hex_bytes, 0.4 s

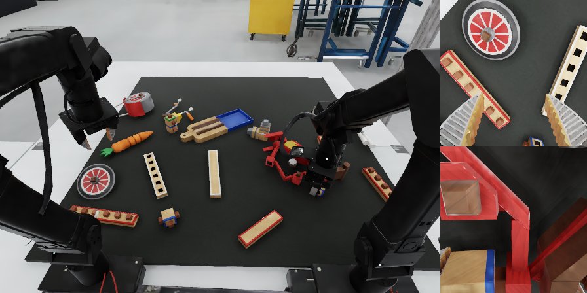R 282 532 464, 6 99 13, 50 -14 86, 90. L -302 364 450, -17 97 19, 72 0 69, 48. Camera 566, -1 66 76, 100 1 0

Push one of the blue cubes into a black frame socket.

8018028028087FD7FF000800800800800800800794
